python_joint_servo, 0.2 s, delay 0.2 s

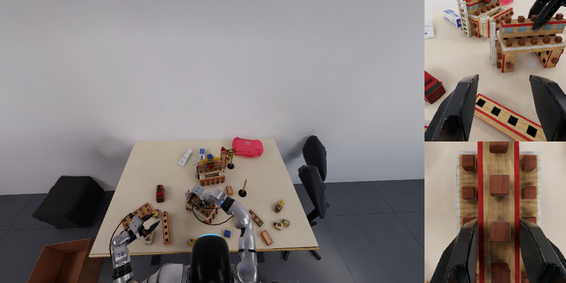R joints -104 -24 62 31 86 74 2, 337 57 119, 26 42 -87, 84 -54 -1, 31. L joints 10 55 45 -6 -44 25 -69, 228 271 162, 71 -66 -24, -68 -73 0, 46. Camera -61 -8 1004, 70 1 -72, 2 -100 1
right.servo_j([-1.821, -0.413, 1.082, 0.536, 1.493, 1.295, 0.033])
right.gripper.move(0.031)
left.servo_j([0.171, 0.955, 0.780, -0.108, -0.768, 0.438, -1.210])
left.gripper.move(0.046)

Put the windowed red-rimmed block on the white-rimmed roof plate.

right.servo_j([-1.815, -0.416, 1.080, 0.555, 1.483, 1.278, 0.017])
right.gripper.move(0.000)
